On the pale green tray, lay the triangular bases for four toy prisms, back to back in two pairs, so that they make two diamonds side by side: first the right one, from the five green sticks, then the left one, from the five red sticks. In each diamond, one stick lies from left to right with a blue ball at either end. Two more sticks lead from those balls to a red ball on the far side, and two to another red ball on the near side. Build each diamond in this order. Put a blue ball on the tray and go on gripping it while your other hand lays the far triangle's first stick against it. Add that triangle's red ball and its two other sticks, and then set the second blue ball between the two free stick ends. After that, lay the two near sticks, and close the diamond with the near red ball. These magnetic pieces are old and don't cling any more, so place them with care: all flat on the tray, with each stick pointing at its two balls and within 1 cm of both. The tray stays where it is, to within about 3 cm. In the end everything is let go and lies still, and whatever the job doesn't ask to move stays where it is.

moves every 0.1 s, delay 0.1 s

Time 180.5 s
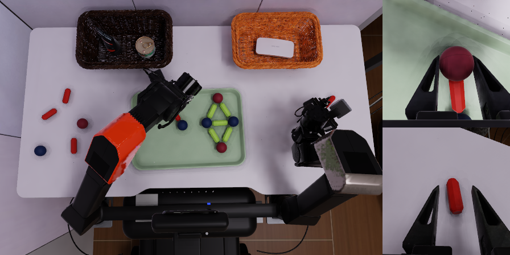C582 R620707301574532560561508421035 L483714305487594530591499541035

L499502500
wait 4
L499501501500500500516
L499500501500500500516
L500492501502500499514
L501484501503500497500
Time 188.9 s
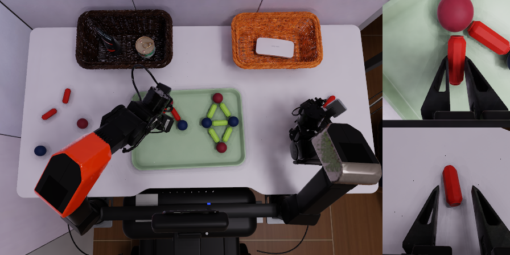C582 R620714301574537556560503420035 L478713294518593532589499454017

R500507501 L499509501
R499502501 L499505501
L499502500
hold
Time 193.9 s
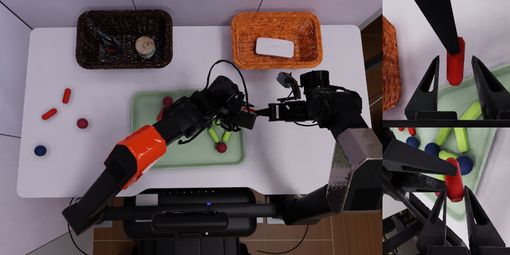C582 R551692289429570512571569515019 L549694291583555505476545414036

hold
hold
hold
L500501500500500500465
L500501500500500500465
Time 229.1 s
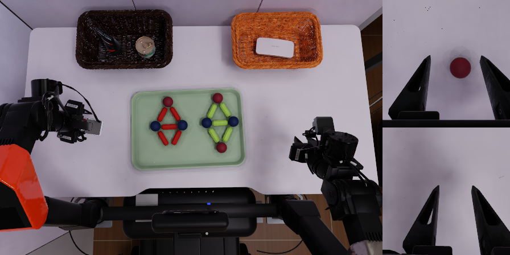C582 R584691270501582558600500499035 L420702286523597513480518404054

L476516505494491497500
L489515502494496498500
L497512501495498499500
L500506500497499499500
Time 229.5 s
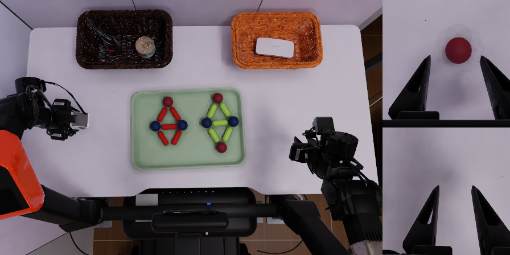C582 R584691270501582558600500499035 L412707287524596510491512401054

L500502500
hold
hold
hold
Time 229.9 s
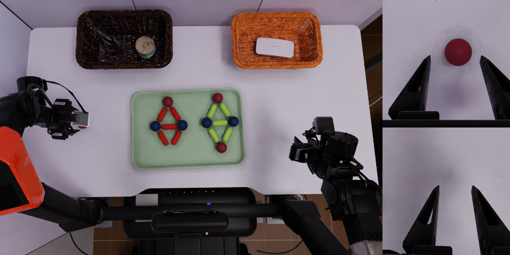C582 R584691270501582558600500499035 L412708288525596508491511401054

L500506499498500500500
L500512499496500499500
L501519499493501499500
L501523499491501499500
L501519499493501499500
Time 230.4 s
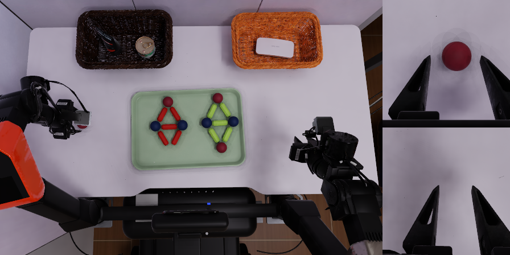C582 R584691270501582558600500499035 L412712287526596503491505401054

L500513500495500499500
L501506500
L501502501
hold
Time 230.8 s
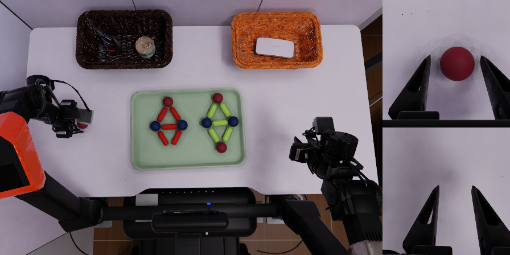C582 R584691270501582558600500499035 L412717287527596497491500400054

hold
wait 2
L500500500500500500460
L500500500500501500460
L500501500500501500460
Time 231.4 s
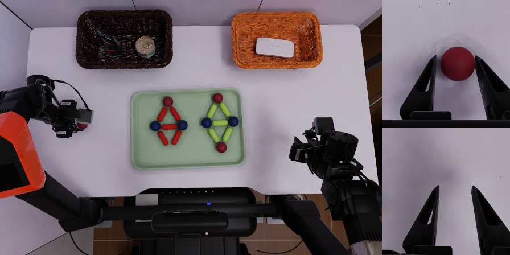C582 R584691270501582558600500499035 L412717287527596497491500400038

L500501500500500500466
L500492500503500501466
L500484500506500501466
L501472501510500502490
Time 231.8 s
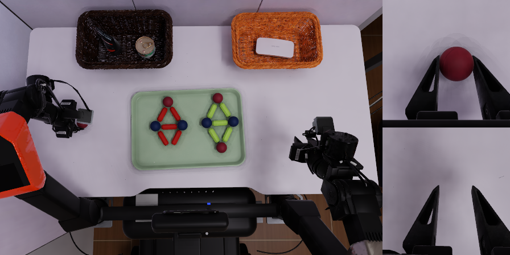C582 R584691270501582558600500499035 L412716287527596498491501400035

L501464501513501503490
L510466497512505502490
L520471493509508502490
L539479486505515501490
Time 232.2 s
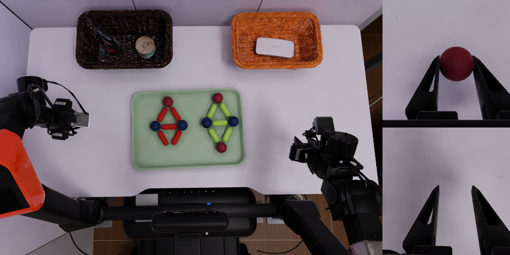C582 R584691270501582558600500499035 L414705287525596510487514402035

L552485481502521500490
L566489475500526500490
L572491474500529500490
L577494472500531500490
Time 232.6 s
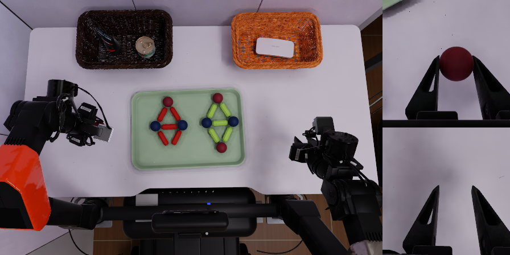C582 R584691270501582558600500499035 L435700280527596504460515410035

L576497472500531500490
L576502473500531500490
L575507473499530501490
L565510477498526501490
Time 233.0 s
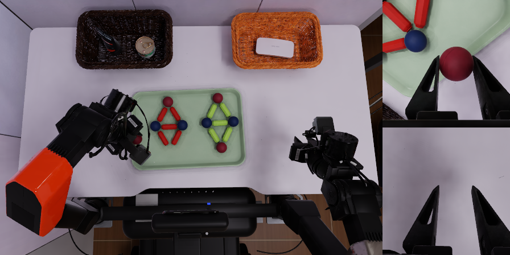C582 R584691270501582558600500499035 L465699270527596494427516433035

L556511481498522501490
L537514488497515502490
L524517492497510503490
L510516496497504504490
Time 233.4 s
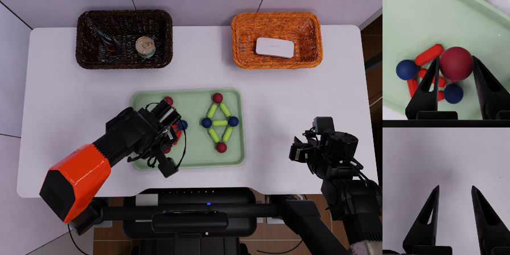C582 R584691270501582558600500499035 L484703264522596485412513454035

L504513499497501503490
L500507500
L500503501
hold
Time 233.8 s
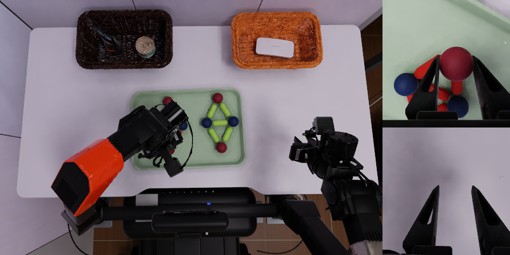C582 R584691270501582558600500499035 L485707263519596482411509455035

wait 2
L499505501499500501490
L499510501498500502490
L499516501497500504490
L499519501496499504490
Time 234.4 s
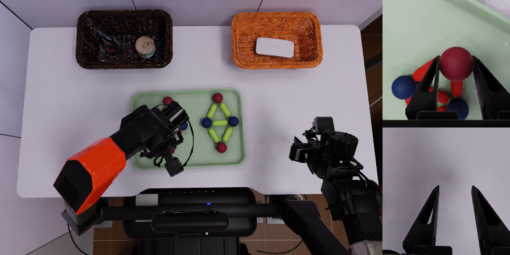C582 R584691270501582558600500499035 L485709263517597480411507456035

L499517501496499504490
L499514501497499503490
L499509501
L499505501
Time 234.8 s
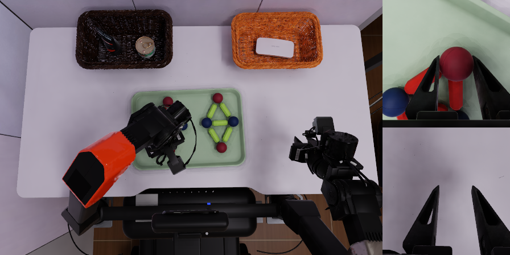C582 R584691270501582558600500499035 L485714263513596476411501455035

L499502501
hold
hold
hold
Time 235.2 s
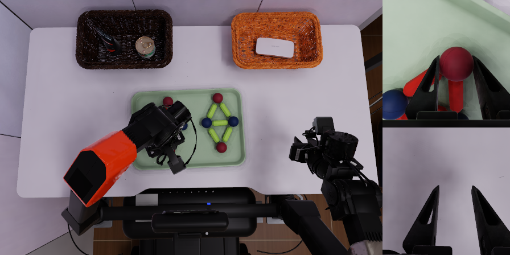C582 R584691270501582558600500499035 L485715263513596476411501455035

hold
hold
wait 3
L500500501500500501526
L500500501500500501526
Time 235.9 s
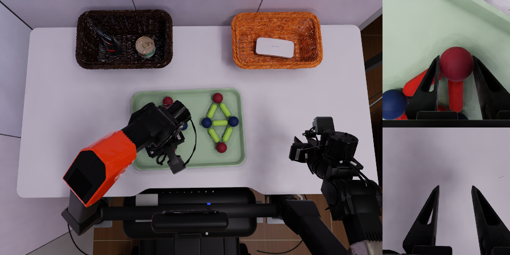C582 R584691270501582558600500499035 L485715263513596476411501455036

L500493500501500499523
L500485500503501497505
L500472500506500493500
L501462500508500491500
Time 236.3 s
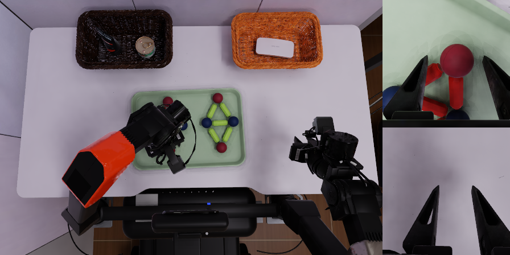C582 R584691270501582558600500499035 L485713264515596478411503455060

L496461500506495489500
L492465501504489488500
L481473503499478485500
L475477503495470482500
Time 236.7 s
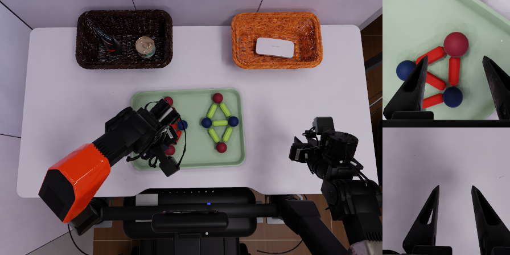C582 R584691270501582558600500499035 L483701264530594485419517445060

L464479505493462480500
L461478505492458478500
L458480505492456477500
L458482504492456477500
